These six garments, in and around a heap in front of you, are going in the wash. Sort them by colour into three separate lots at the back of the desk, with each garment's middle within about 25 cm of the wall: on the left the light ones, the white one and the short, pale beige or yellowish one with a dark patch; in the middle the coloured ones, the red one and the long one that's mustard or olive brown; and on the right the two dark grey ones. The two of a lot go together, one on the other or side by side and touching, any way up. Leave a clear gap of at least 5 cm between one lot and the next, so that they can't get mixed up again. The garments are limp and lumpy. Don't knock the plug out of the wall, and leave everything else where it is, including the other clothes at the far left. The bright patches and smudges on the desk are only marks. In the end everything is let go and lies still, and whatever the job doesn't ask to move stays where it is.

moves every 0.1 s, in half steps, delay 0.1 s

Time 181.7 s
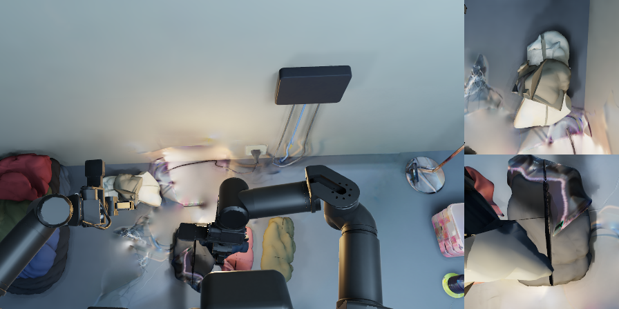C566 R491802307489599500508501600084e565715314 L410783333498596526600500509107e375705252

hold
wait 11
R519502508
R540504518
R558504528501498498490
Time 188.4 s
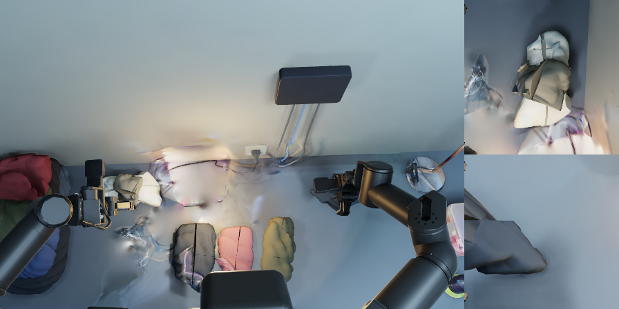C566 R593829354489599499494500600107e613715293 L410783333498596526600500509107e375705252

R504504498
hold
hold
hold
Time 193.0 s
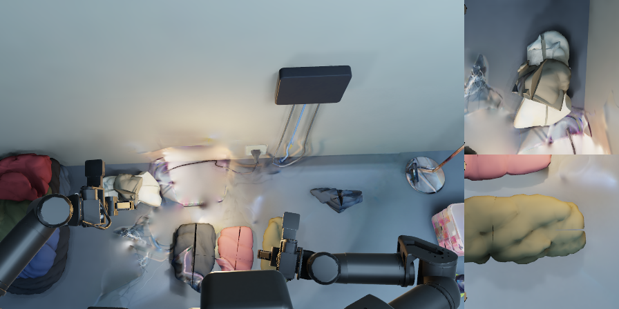C566 R539806299503599517598500482107e619732275 L410783333498596526600500509107e375705252

R495498496
hold
hold
hold
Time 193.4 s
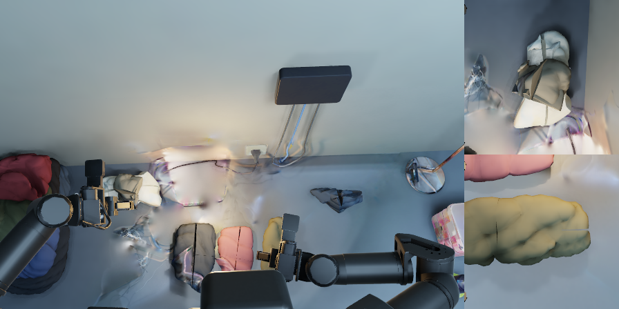C566 R538806298503599517598500482107e619732277 L410783333498596526600500509107e375705252

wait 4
R501522508
R503544515
R507564516
R507572516
R505562512
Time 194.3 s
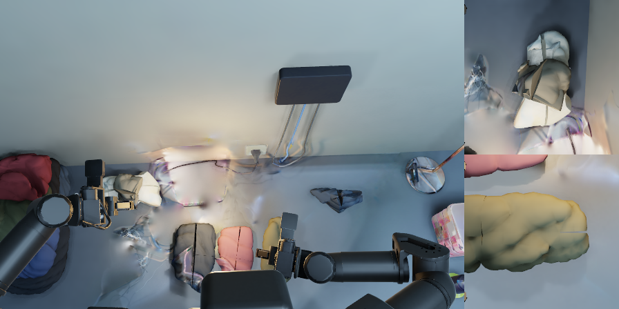C566 R538816302502598517598501482107e617734277 L410783333498596526600500509107e375705252

R505562507
R503568503
R504558495
R502542494
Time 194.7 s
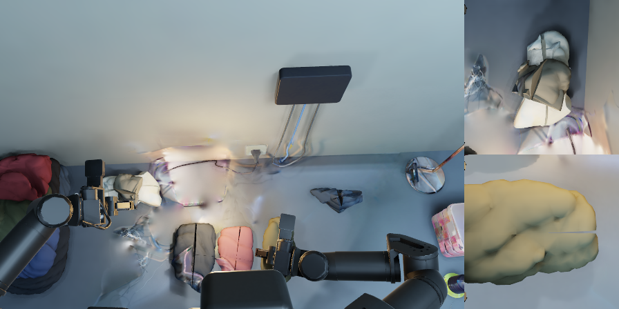C566 R539828303502598517598501482107e614738278 L410783333498596526600500509107e375705252

R503534497
R503532497
R500520497500500500486
R498508496500500500486
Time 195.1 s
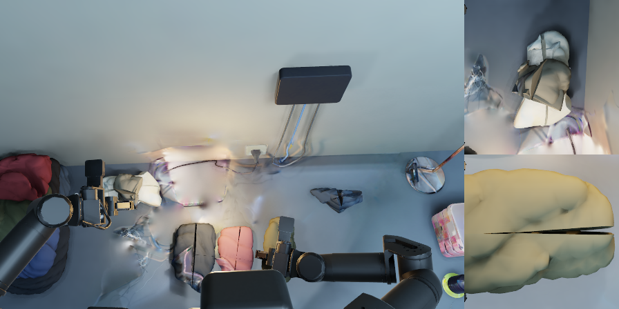C566 R539833303503598517598500482105e612740278 L410783333498596526600500509107e375705252

R497502497500500500488
hold
hold
hold
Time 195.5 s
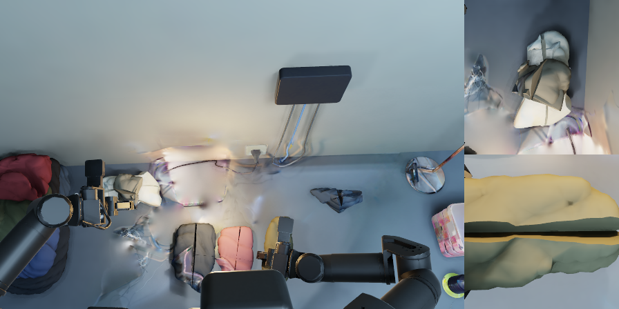C566 R539833303503598517598500482093e612740278 L410783333498596526600500509107e375705252

hold
R501496498500500500484
R501490498500500500484
R502480501500500500466
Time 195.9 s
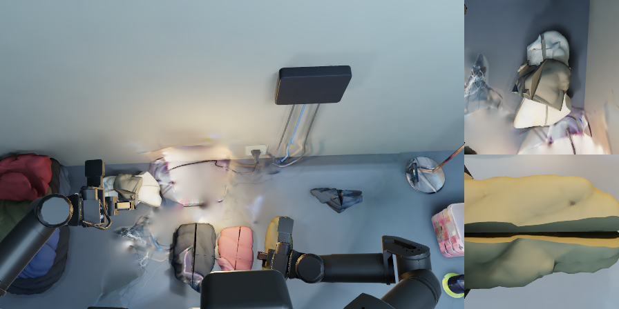C566 R538833303503598517598500482082e612740278 L410783333498596526600500509107e375705252

R503476503500502500474
R502484504500502500460
R500492503500500500460
R500496503500500500460
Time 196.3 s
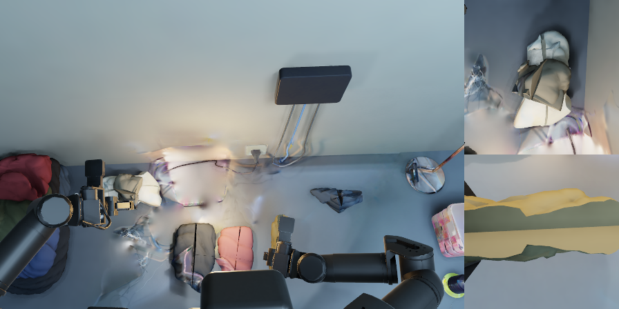C566 R539830303503598517598500482043e613739278 L410783333498596526600500509107e375705252

R502498501500500500460
R502498501500500500460
R502498501500500500460
R502486501
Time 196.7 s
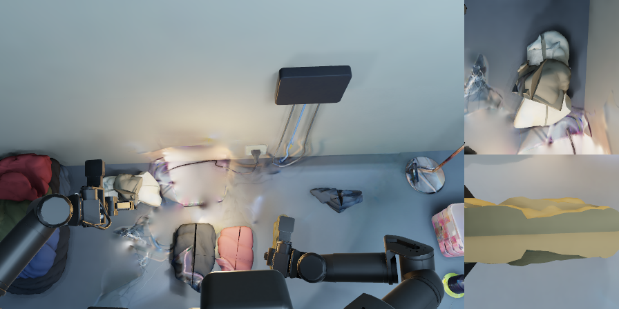C566 R539829303503598517598500482041e614738278 L410783333498596526600500509107e375705252

R500472500
R499464502
R497464503
R497450503
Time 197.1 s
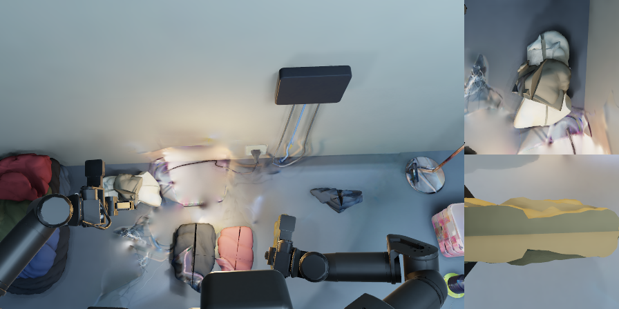C566 R539823302503599517598500481041e616735278 L410783333498596526600500509107e375705252

R497436503
R496418505
R497408503
R496424505
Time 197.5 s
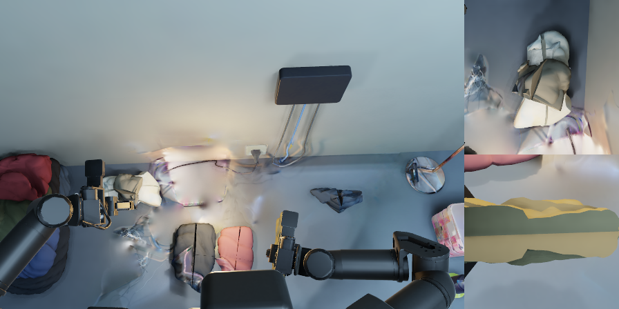C566 R539807302503599516598500481041e618731278 L410783333498596526600500509107e375705252

R496446505
R497474503
R497490503
hold
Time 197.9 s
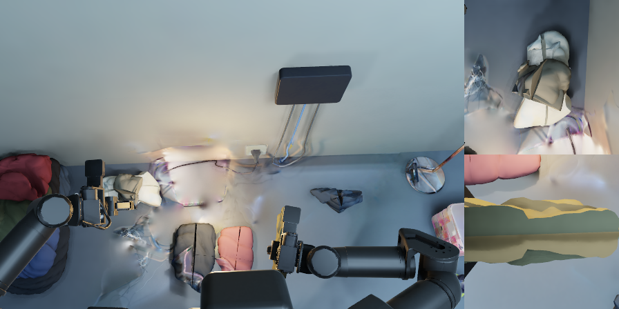C566 R539802303503598517598500482041e619729279 L410783333498596526600500509107e375705252

hold
R491500511500492500490
R483500520500484500490
R472498536503476500490
R464498545503468500490
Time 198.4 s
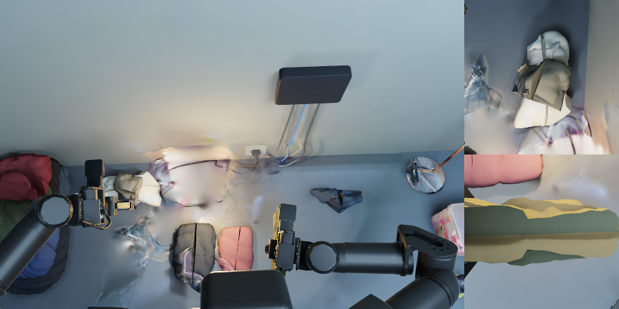C566 R535803306501599517600500496041e616727284 L410783333498596526600500509107e375705252

R457498553503464497490e462478560
R458500556503464497490e458474561
R459498554504462498490
R462500554503464497490
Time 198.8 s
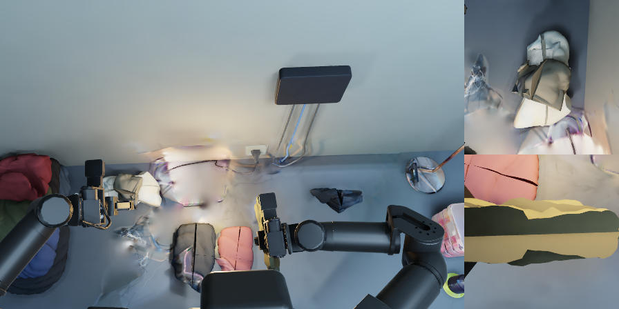C566 R527803315498598518598499520041e609724293 L410783333498596526600500509107e375705252

R459500554503464497490
R457500553501464498490
R459500551501464498490
R460500553503464497490
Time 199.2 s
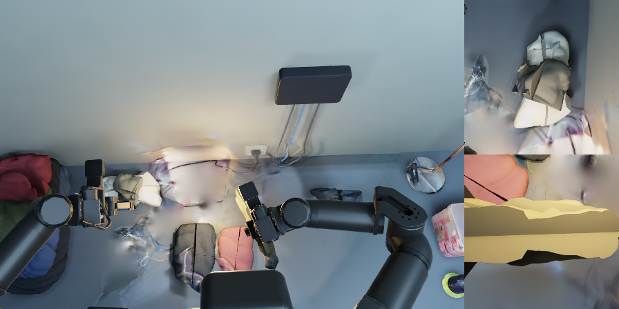C566 R518803324494598516589498545041e599720302 L410783333498596526600500509107e375705252

R460502553503462497490
R461504551503462497490
R464506548503464497490
R465510547503464497490
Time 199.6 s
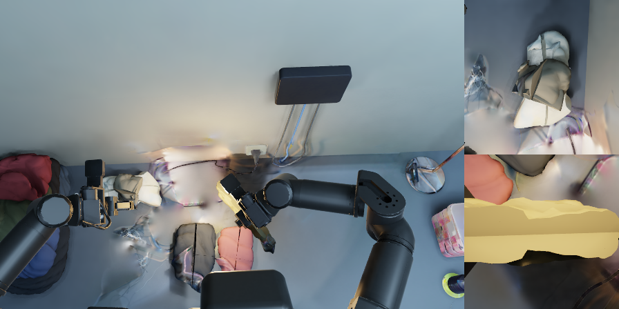C566 R510804333491598515573496568041e586716309 L410783333498596526600500509107e375705252

R461514551504464498490
R456518555505464497490
R457524553505464497490
R457528550505464497490e431506510
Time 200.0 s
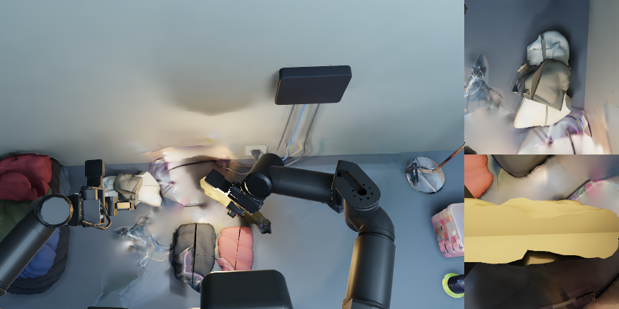C566 R501809345488598515548493587041e571715313 L410783333498596526600500509107e375705252

R464530548505464497490e436508504
R458534540504464498490
R467534535504468495490
R474530533504472495490
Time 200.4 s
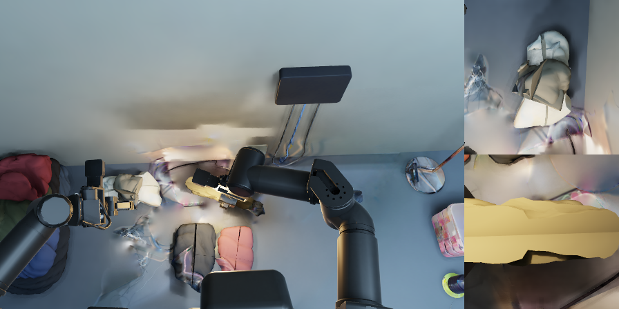C566 R493815353485598514525490596041e560716314 L410783333498596526600500509107e375705252

R485532527504482498490
R492534519503490500490e481532492
R496536507e488540490
R495534496
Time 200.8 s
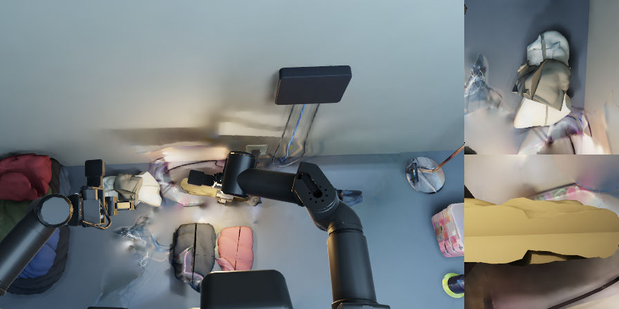C566 R491821357485598515518488598041e555718313 L410783333498596526600500509107e375705252

R495528496
R498518499
R498516499
R499514502e497524492
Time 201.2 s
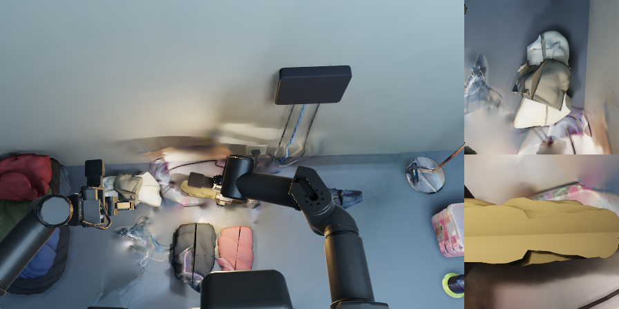C566 R491825356484598515519488598041e554722312 L410783333498596526600500509107e375705252

R500514500e498526490
R497514495
R500512497
R498512499
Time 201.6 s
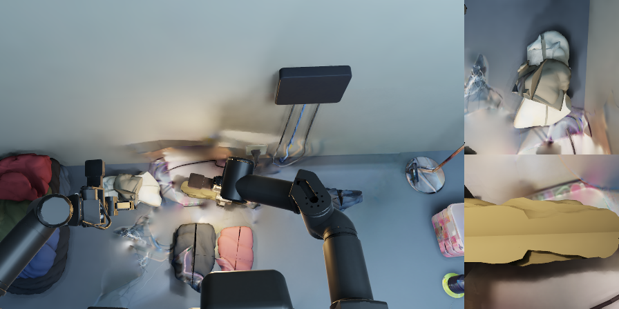C566 R491827356484598515519488598041e553725311 L410783333498596526600500509107e375705252

R498510499
R500506500498500499528
R500504500500500500528e498512496
R500502500501500498525e501512496
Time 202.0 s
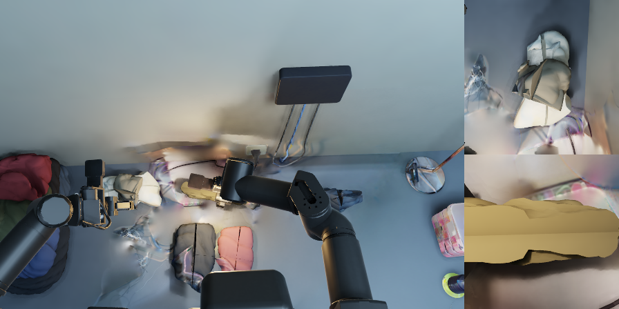C566 R490828357485598515518488598061e552726310 L410783333498596526600500509107e375705252

R500504494498500499508
R497502495
hold
hold
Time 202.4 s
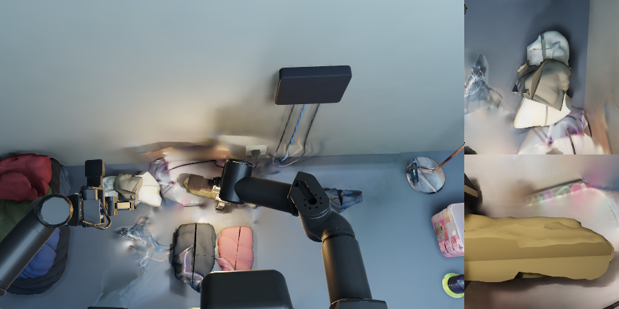C566 R490828356485598514518489598068e552727310 L410783333498596526600500509107e375705252

hold
hold
hold
hold
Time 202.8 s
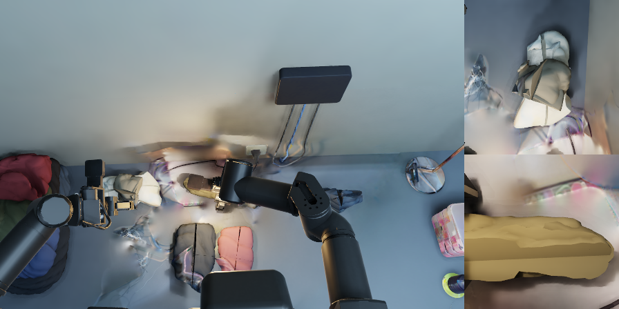C566 R490828356485598515518488598068e553727310 L410783333498596526600500509107e375705252

hold
R503478497
R508454494
R508426497502500501539
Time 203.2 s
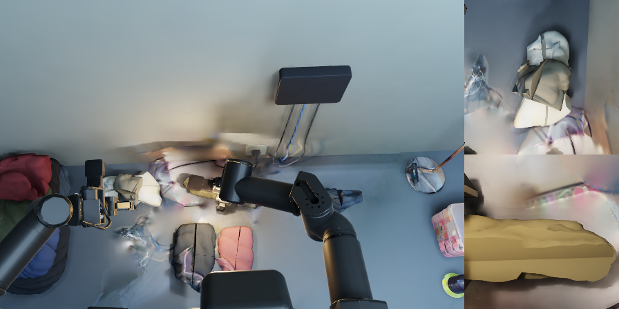C566 R491825355486598514518489598068e555725311 L410783333498596526600500509107e375705252

R507412495502500501539
R507416482500508503528e543486505
R510426469500516503510e542506497
R505456454496528505500
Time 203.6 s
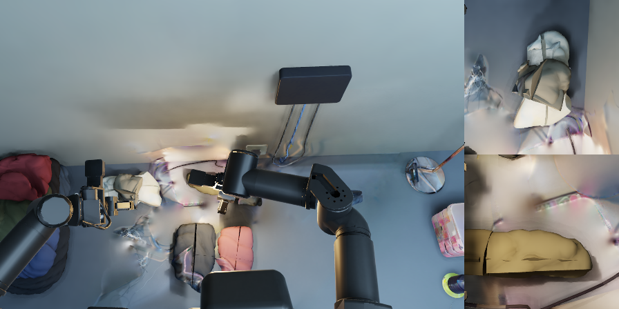C566 R495809351487598515525488596107e562723312 L410783333498596526600500509107e375705252

R502474457496534505500
R504492449493538505500
R507498446493540505500
R507502443490540505500e526542475
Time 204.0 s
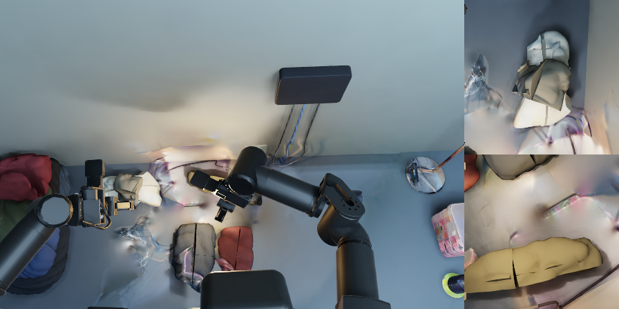C566 R496805342490598517548490587107e567732307 L410783333498596526600500509107e375705252

R510502443492542503500e543520484
R522502450496540499500
R518504445494538500500
R514502441494538500500
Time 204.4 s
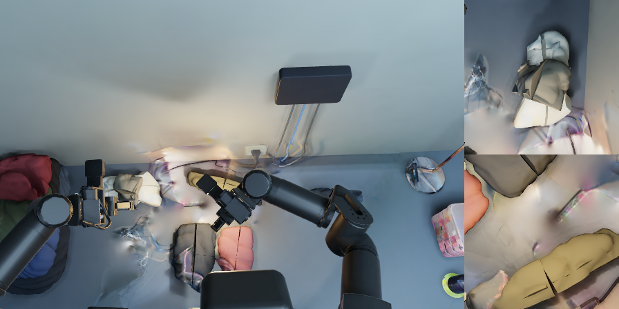C566 R498804332492598516572495569107e575739303 L410783333498596526600500509107e375705252

R513502442496536502500e547512479
R511500441495536503500e546504484
R516498445497536500500
R513500442494536500500
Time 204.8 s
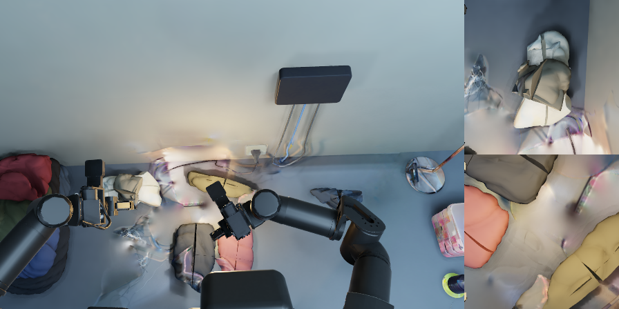C566 R501804321496599516589497546107e583742298 L410783333498596526600500509107e375705252

R511500438493536502500
R511498444495536503500e531482500
R512498452497530500500
R510498467498520499500
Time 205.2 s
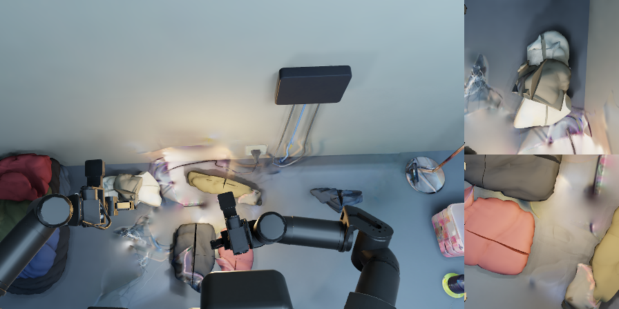C566 R503804310498599513598500521107e589743295 L410783333498596526600500509107e375705252

R508498472497516500500
R508498478498516499500
R507498480498514499500e505480512
R504498483500510500500
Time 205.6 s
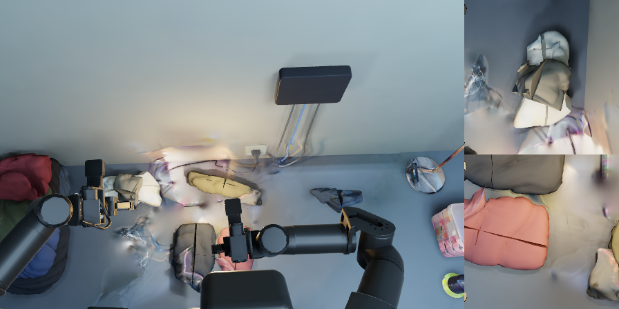C566 R504803305499599511600500509107e590741296 L410783333498596526600500509107e375705252

R505500488500508500500
R504500493e500480516
R502500491498506499500e497472521
R504498495501506498500
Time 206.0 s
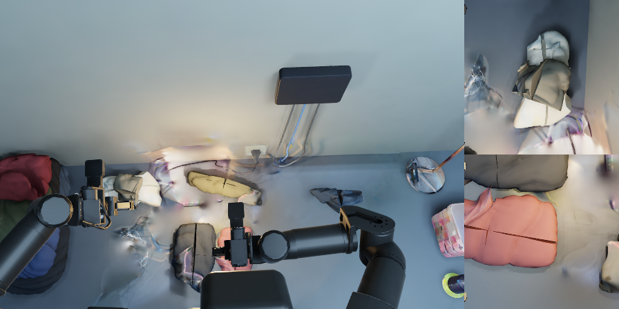C566 R505803303499599511600500504107e591738297 L410783333498596526600500509107e375705252

R503500490500506500500
R503500490500506500500e497480513
R504500493e495470522
hold
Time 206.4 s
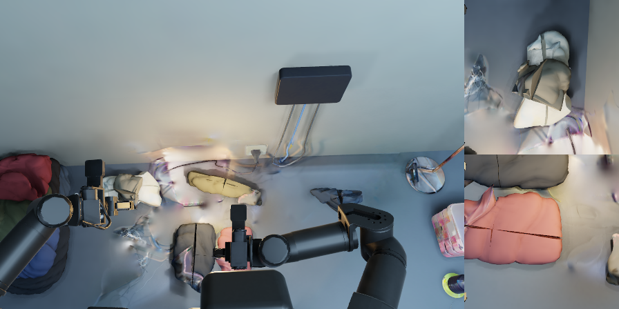C566 R505803301499599510600501501107e590736299 L410783333498596526600500509107e375705252

hold
hold
hold
R499520504497502503500
R498538511496502505500
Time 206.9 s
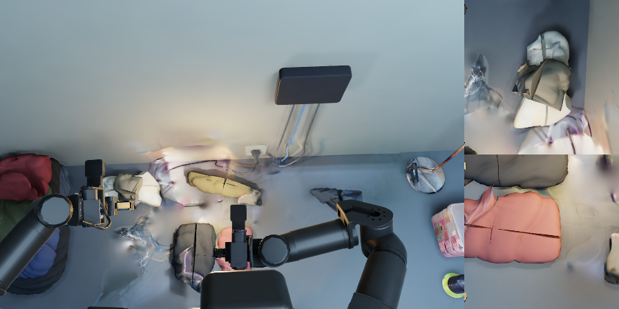C566 R504804302498599511600502501107e590734300 L410783333498596526600500509107e375705252

R504560514492502503500e497496503
R504570517490502505500e497498503
R506556521
R504558514496502502500
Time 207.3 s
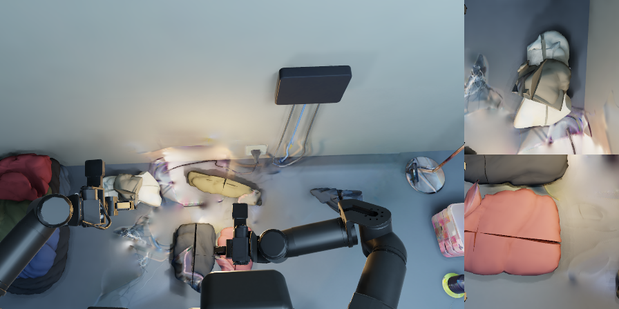C566 R505816305495600506600505499107e590735300 L410783333498596526600500509107e375705252

R499568507496500505500
R506550505
R506540500
R500544500
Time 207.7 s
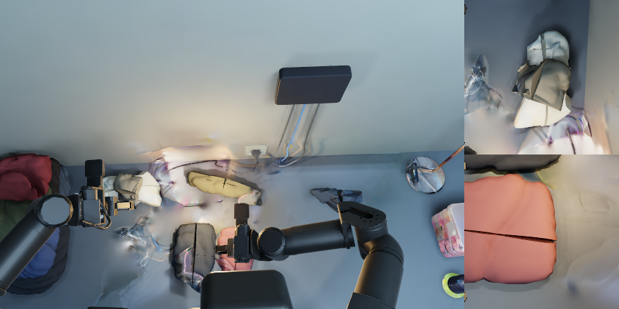C566 R504827306492600504600508499107e588738299 L410783333498596526600500509107e375705252

R503544497
R504534498
R503528500
R501526498
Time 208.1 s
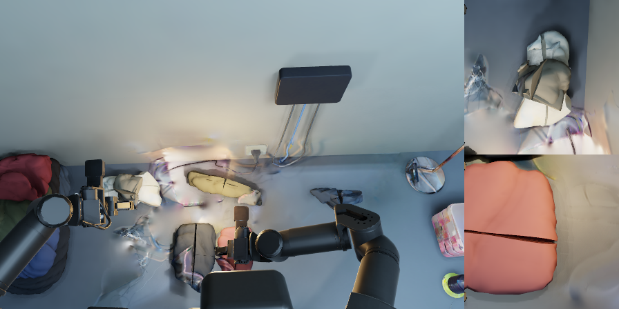C566 R504832306492600504600508499107e586740298 L410783333498596526600500509107e375705252

R504514498498502499487
R507504498498502499487
R507498498500500497475
R511496499500500497479
